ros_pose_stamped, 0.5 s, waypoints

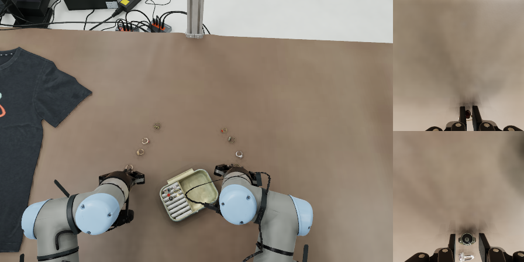R 446 -172 17, 51 -13 -85, 25 97 0, 30. L 422 173 15, 50 4 -87, -7 100 0, 12. Camera 211 -28 844, 40 -1 -92, 3 -100 3
right_pose: {position: {x: 0.4457, y: -0.1722, z: 0.0166}, orientation: {x: 0.120, y: 0.955, z: -0.036, w: 0.269}}
right_gripper: {position: 0.0305}
left_pose: {position: {x: 0.4217, y: 0.1726, z: 0.0147}, orientation: {x: -0.032, y: 0.965, z: 0.010, w: 0.258}}
left_gripper: {position: 0.0115}

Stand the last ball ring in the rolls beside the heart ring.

right_pose: {position: {x: 0.4447, y: -0.1714, z: 0.0160}, orientation: {x: 0.119, y: 0.955, z: -0.035, w: 0.269}}
right_gripper: {position: 0.0310}
left_pose: {position: {x: 0.4274, y: 0.1714, z: 0.0143}, orientation: {x: -0.032, y: 0.965, z: 0.008, w: 0.259}}
left_gripper: {position: 0.0112}
